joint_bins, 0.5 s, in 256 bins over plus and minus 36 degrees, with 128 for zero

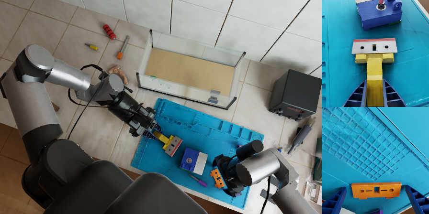R joints -74 -59 81 -107 -91 70 1, 278 -141 16, -18 9 -98, -47 -88 1, 84. L joints -57 82 -99 -110 172 23 -140, 258 136 13, 6 -79 -61, -100 -8 0, 21. Camera 127 12 1055, 21 17 -96, 64 -77 0

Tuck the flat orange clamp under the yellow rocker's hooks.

129 128 128 129 129 128 128 206 128 128 128 128 128 128 128 0
